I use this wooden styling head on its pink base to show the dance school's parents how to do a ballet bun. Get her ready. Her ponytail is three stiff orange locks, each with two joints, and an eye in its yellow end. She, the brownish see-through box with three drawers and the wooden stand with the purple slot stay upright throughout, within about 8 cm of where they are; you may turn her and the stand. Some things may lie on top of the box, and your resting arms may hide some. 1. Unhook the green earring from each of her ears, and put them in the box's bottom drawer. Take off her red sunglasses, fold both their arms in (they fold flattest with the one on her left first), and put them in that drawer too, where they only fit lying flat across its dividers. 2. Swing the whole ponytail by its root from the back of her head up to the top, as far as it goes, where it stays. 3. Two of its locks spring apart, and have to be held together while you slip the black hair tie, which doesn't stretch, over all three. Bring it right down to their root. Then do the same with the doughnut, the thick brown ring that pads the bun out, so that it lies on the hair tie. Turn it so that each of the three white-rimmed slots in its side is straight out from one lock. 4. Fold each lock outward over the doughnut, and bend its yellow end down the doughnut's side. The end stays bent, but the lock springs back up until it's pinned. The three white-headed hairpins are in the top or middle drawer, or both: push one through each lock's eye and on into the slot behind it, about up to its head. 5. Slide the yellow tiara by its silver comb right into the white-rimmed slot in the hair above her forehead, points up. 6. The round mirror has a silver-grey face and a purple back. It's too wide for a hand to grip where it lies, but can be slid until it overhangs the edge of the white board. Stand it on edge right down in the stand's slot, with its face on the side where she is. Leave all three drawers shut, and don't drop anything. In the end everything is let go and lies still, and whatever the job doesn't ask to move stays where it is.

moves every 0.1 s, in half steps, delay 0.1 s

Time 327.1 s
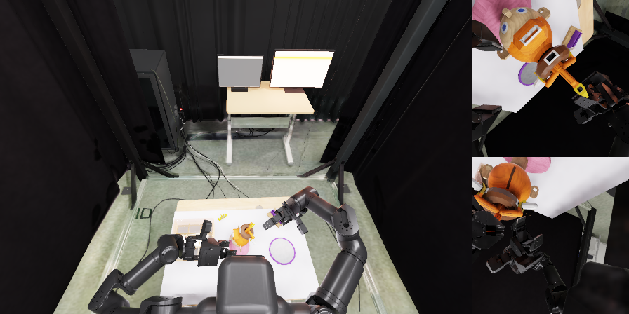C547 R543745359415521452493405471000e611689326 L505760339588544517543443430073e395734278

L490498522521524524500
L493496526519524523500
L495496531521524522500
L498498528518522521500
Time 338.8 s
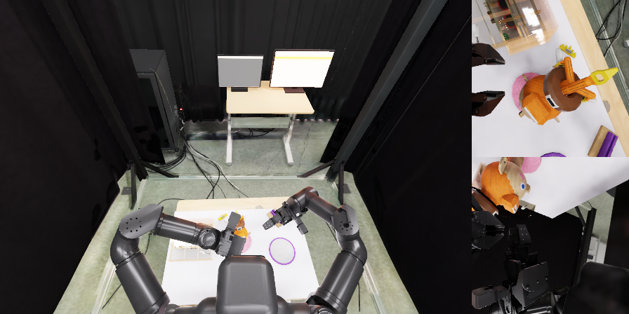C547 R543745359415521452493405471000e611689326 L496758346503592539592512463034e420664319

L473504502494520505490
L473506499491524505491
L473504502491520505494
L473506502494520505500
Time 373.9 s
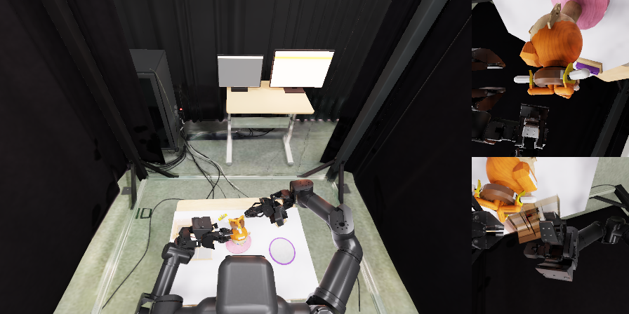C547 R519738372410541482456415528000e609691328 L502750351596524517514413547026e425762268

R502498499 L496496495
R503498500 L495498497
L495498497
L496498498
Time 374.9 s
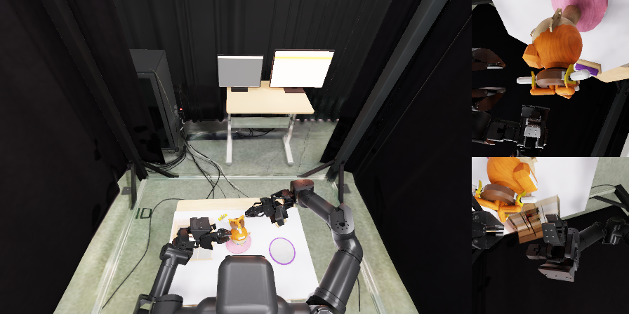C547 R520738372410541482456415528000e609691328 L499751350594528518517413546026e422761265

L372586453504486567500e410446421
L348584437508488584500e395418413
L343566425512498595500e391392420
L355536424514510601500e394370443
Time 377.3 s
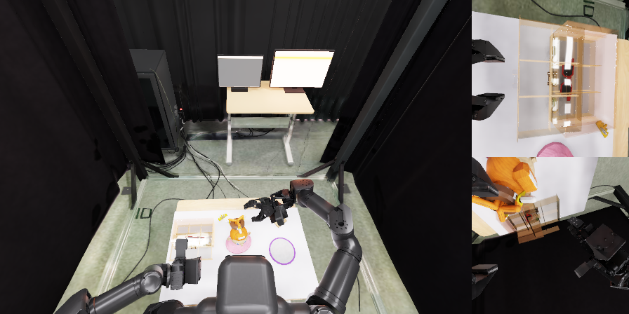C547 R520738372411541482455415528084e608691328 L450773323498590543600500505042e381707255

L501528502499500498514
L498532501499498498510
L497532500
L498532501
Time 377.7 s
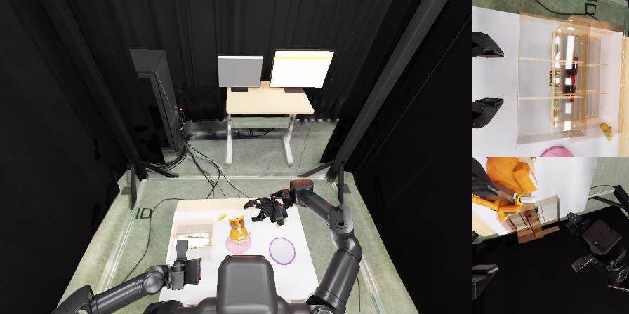C547 R520738372411541482455415528084e608691328 L450779324498590543600500505055e381705258

L498532501e497480534
L499522498
L499508511
L498502525
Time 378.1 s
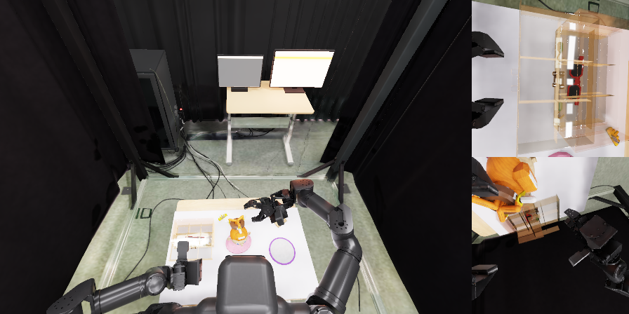C547 R520738372411541482455415528084e608691328 L450783324498591542600500505055e381702263

L496500527
L498500528
L499498530
L497498531
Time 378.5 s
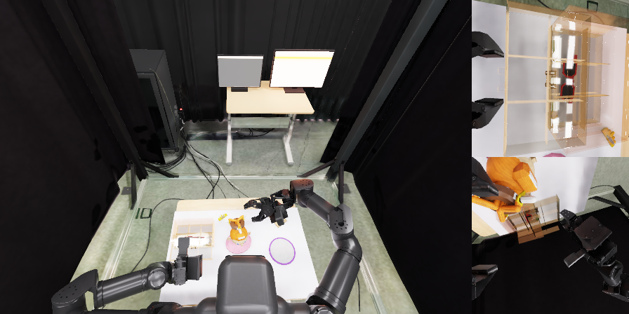C547 R520738372411541482455415528084e608691328 L450784329498591542600500505055e381698269

L496498532e507472539
L497498534e507472539
L495500531
L496500532
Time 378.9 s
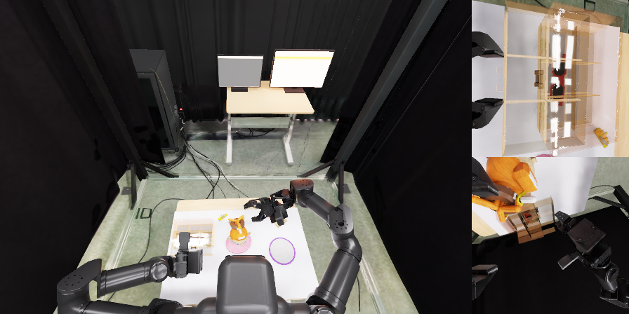C547 R520738372411541482455415528084e608691328 L449783335498591542600500505055e382694276

L498500525
L498498525
L498500528
L497498534
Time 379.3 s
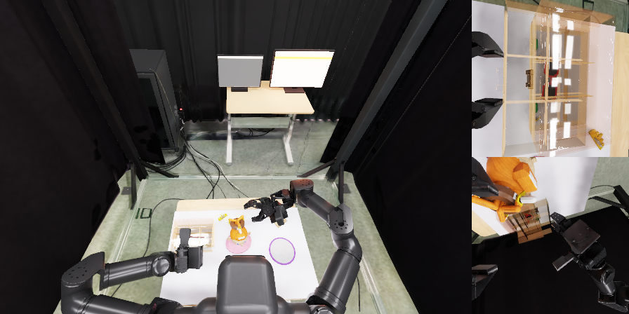C547 R520738372411541482455415528084e608691328 L449784339498591542600500505055e383691281

L497498534
L498498525
L497500524
L499500524
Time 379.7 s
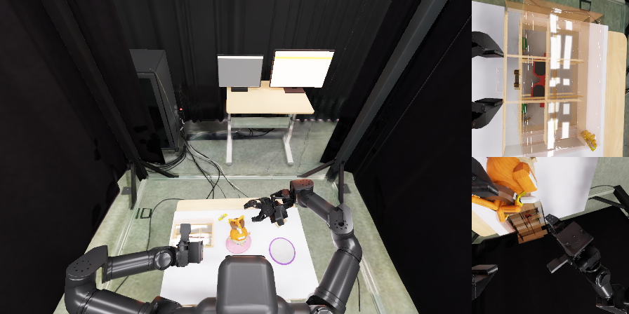C547 R520738372411541482455415528084e608691328 L449784345498591542600500505055e385689286

L498498525
L498498523
L497500521
L499500514
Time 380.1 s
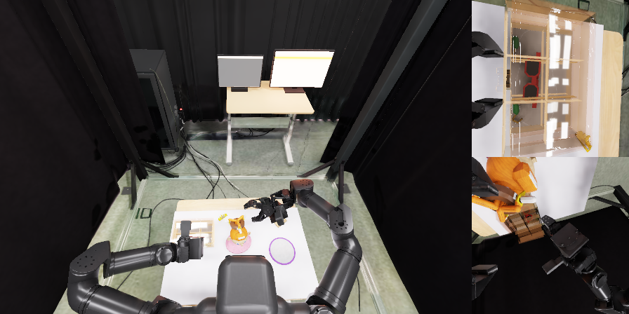C547 R520738372411541482455415528084e608691328 L449784349498591542600500505055e386687288

L498496501
L500492494
L502490490
L501492489
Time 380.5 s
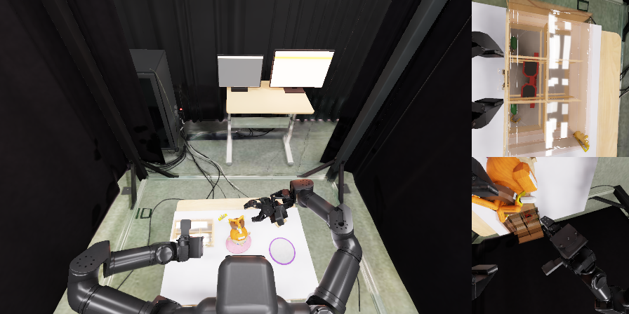C547 R520738372411541482455415528084e608691328 L448783349498591542600500505055e386687288

L499492490
L501494492
L500494494
L499494493
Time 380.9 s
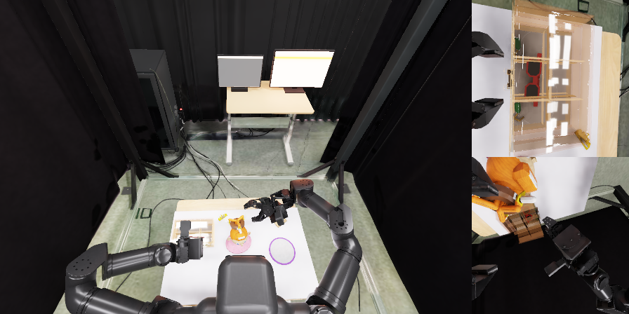C547 R520738372411541482455415528084e608691328 L449781348498591542600500505055e385687286

L499494493
L500496494
L500498494
L500498494
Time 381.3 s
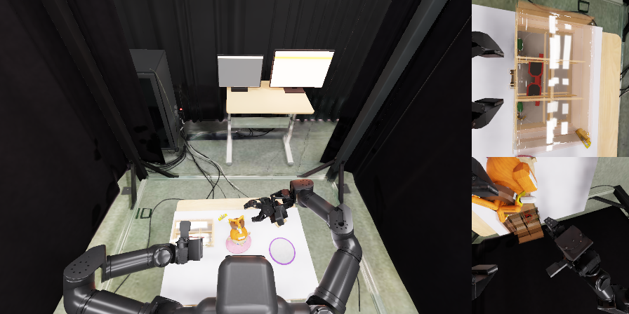C547 R520738372411541482455415528084e608691328 L449780346498591542600500505055e385688285

L500496494
L499496496
L499496496
L500496494
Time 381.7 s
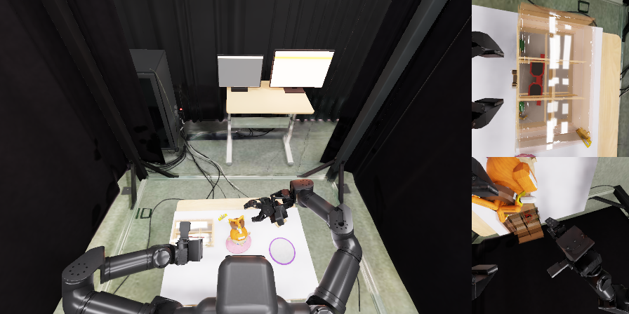C547 R520738372411541482455415528084e608691328 L449779345498591542600500505055e384688283

Re506508498 L500496494
Re506508498 L500498494
R500496500 L499498496
L499498496
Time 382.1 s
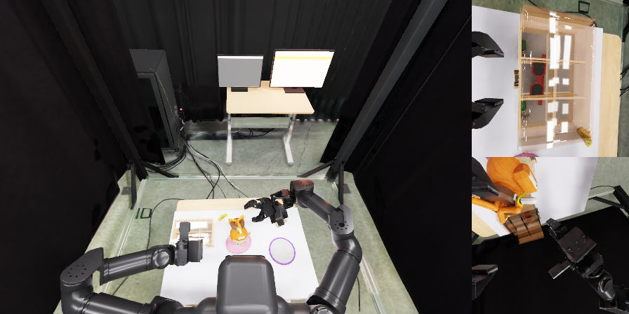C547 R520738372411541482455415528084e609692328 L449779345498591542600500505055e384688282

hold
hold
hold
hold
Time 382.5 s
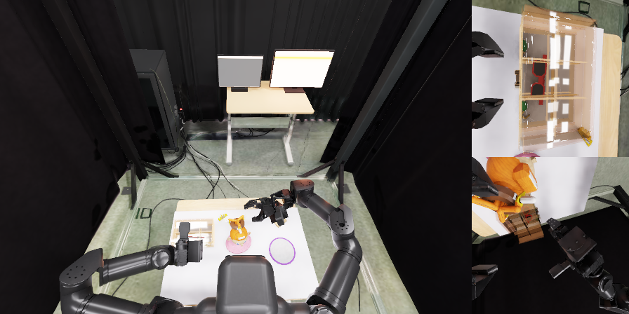C547 R520738372411541482455415528084e609692328 L449779344498591542600500505055e384689282

hold
L498498507500502503500e502496506
L495494525500510506500e507486520
L492484549498516510500e517474538
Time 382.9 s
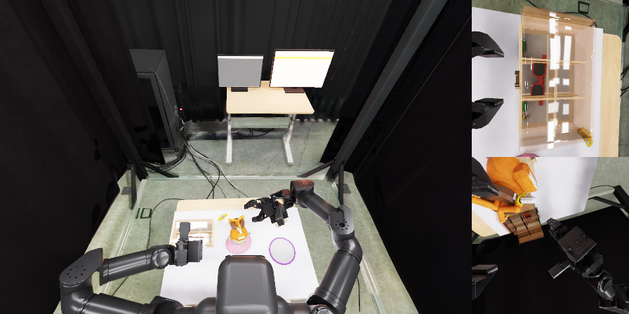C547 R520738372411541482455415528084e609692328 L448779345498591542600501503055e384688283

L491472573497520513500e525466555
L505456590497526513500e534460565
L523440593495528509500e544460570
L545426588495528504500e549460571
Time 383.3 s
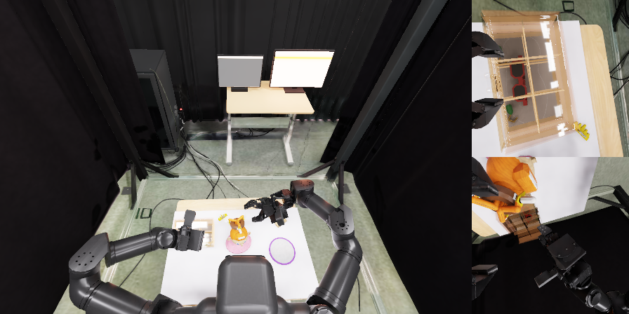C547 R520738372411541482455415528084e609692328 L449773358497592538599509486055e390681294

L563418575493528498500e553464566
L575418558491528495500e553468560
L577424542494524492500e550474550
L566438526494518492500e538482536
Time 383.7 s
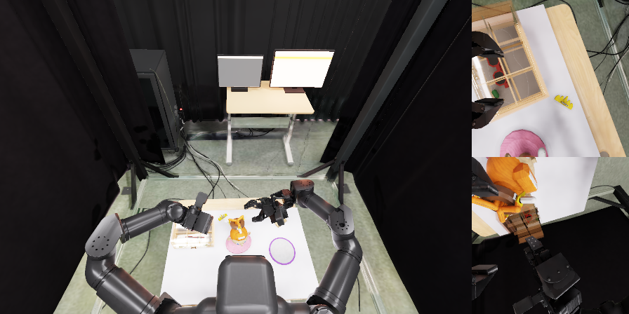C547 R520738372411541482455415528084e609692328 L461758370505595532594507466055e400674306

L542460512496512495500e524490522
L519482507e509496508
L507496502
L504500499
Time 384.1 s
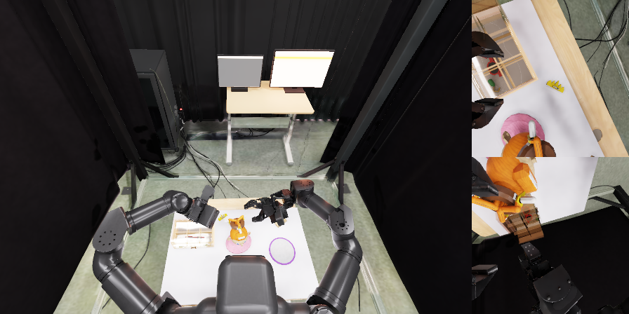C547 R520738372411541482455415528084e609692328 L468751373509595530591504459055e404672310

L504500499
L504500499
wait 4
L501502504e501502502
L504504515502502499500e506504508
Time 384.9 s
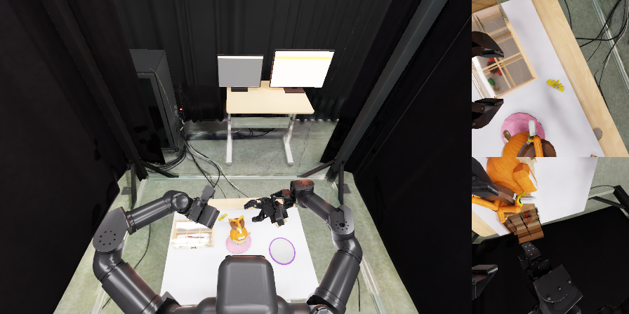C547 R520738372411541482455415528084e609692328 L469751373510595529591503459055e405672311

L509510526504508499500e512506514
L514514538506512500500e519510523
L517520545507514502500e527514529
L522524554507516502500e533518533
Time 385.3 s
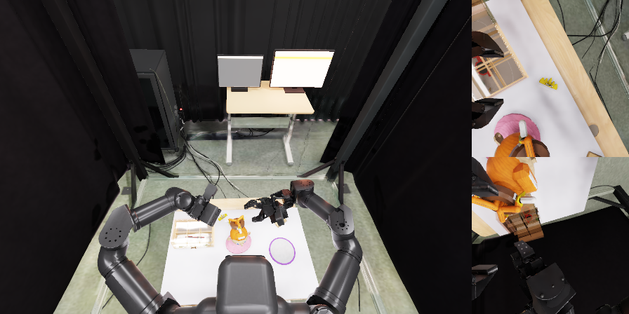C547 R520738372411541482455415528084e609692328 L471753379512594532588504453055e408674314

L525532557506520500500e538524536
L526536559504520502500e542530538
L525540557503520503500e545534538
L529544554500520503500e549538537
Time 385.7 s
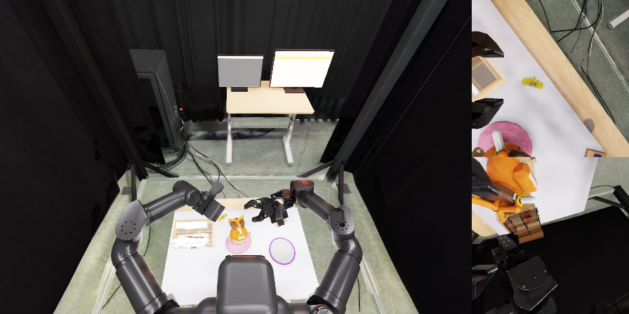C547 R520738372411541482455415528084e609692328 L477760390516593533580507440055e416679322

L527550548498520504500e551542536
L526554541497518505500e553546532
L523556533494516505500e553548529
L522556526493512504500e553548523
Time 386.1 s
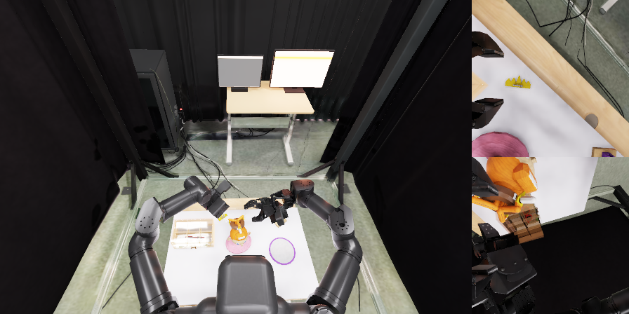C547 R520738372411541482455415528084e609692328 L483770399518594529570508429055e427687329

L515558518490510503500e552548519
L513556510488508505500e551548514
L511554504488504505500e549546511
L510548497488502505500e543540508
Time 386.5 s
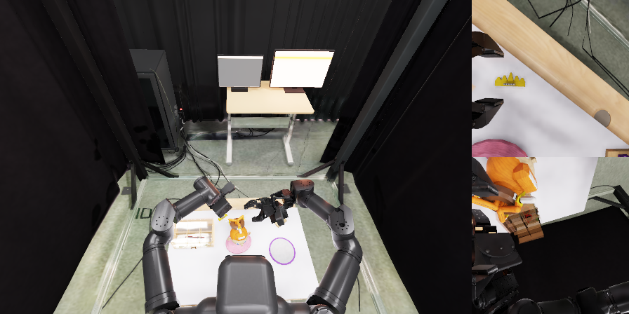C547 R520738372411541482455415528084e609692328 L487781402517596521564505423055e437697332

L503542495488502505500e538534505
L503534495491502502500e530528501
L500526494494500502500e520520502
L499516496e513512500
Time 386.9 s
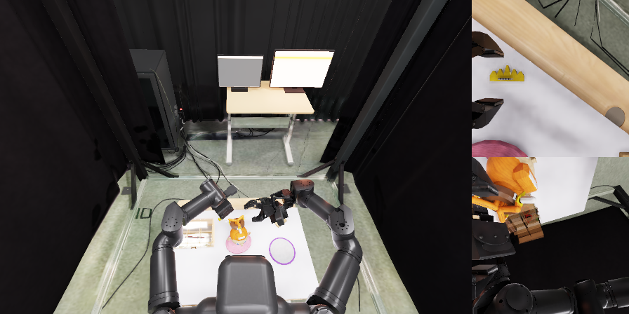C547 R520738372411541482455415528084e609692328 L488789401515598513562501422055e444703333

L500506500e507506499
hold
hold
hold
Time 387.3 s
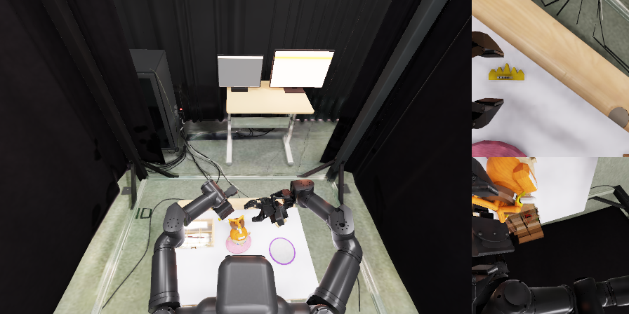C547 R520738372411541482455415528084e609692328 L488790401515598512562500422055e445704333

hold
L497500500498500501471
L497500500498500501471
L498500501500500500479
L498500501500500500494
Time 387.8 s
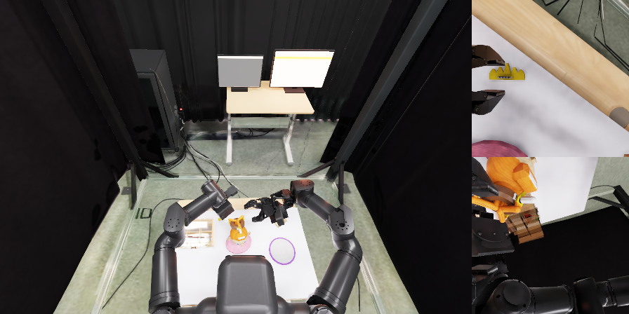C547 R520738372411541482455415528084e609692328 L488790401515598512562500422033e446704334

hold
hold
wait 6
L500512500500500500495
L500524500500500500495
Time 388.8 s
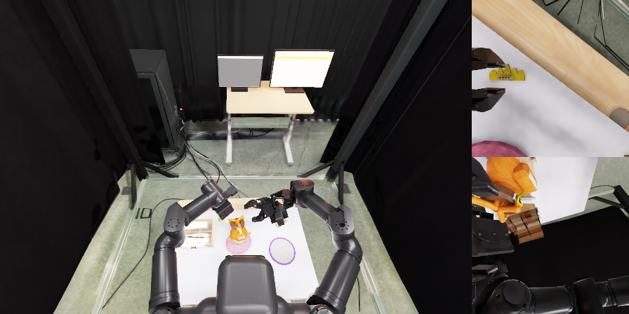C547 R520738372411541482455415528084e609692328 L488790401515598512562500422027e446705333

L500532497
L500532497
L500532497
L500526497
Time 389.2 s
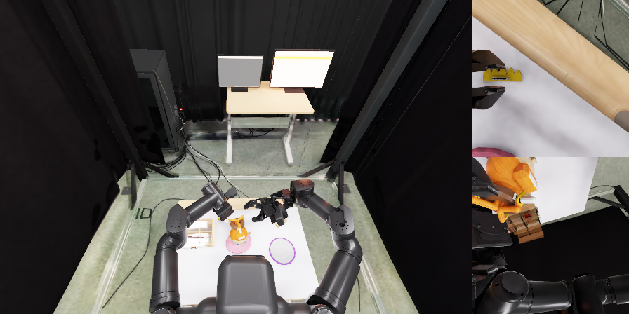C547 R520738372411541482455415528084e609692328 L488796401515598512562500422023e447707333

L500524497
L500526497
L497522497
L497512497500498500478
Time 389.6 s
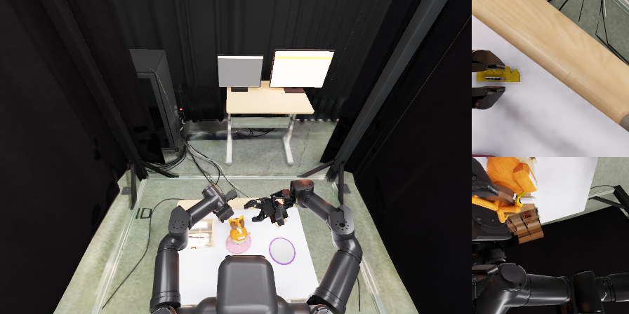C547 R520738372411541482455415528084e609692328 L488800401515598512562500422023e449710333

L500504500500498500478
L503502497499500498487
hold
hold
